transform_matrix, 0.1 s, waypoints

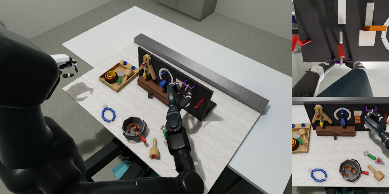R 622 -137 235, 100 -1 -3, 1 100 1, 19, tips -7 72 199, 0 111 196, -12 80 139, -35 88 135, -57 99 133. L 339 350 217, 16 -68 -72, 99 7 15, 15, tips -15 90 186, -7 159 172, 5 111 123, 28 117 119, 51 127 115. Camera 28 -422 942, 47 43 -77, 67 -74 0
right matrix: -0.027 0.013 1.000 0.622 0.006 1.000 -0.013 -0.137 -1.000 0.006 -0.027 0.235; gripper: 0.019; thumb: -0.007 0.072 0.199; index: 0.000 0.111 0.196; middle: -0.012 0.080 0.139; ring: -0.035 0.088 0.135; little: -0.057 0.099 0.133
left matrix: 0.051 0.986 0.156 0.339 0.729 0.070 -0.681 0.350 -0.682 0.149 -0.716 0.217; gripper: 0.015; thumb: -0.015 0.090 0.186; index: -0.007 0.159 0.172; middle: 0.005 0.111 0.123; ring: 0.028 0.117 0.119; little: 0.051 0.127 0.115

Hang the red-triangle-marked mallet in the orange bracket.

right matrix: -0.040 0.013 0.999 0.595 0.012 1.000 -0.013 -0.134 -0.999 0.012 -0.040 0.234; gripper: 0.025; thumb: -0.007 0.073 0.199
left matrix: 0.056 0.987 0.149 0.338 0.731 0.061 -0.679 0.349 -0.680 0.147 -0.719 0.217; gripper: 0.020; thumb: -0.015 0.091 0.187; index: -0.007 0.157 0.172
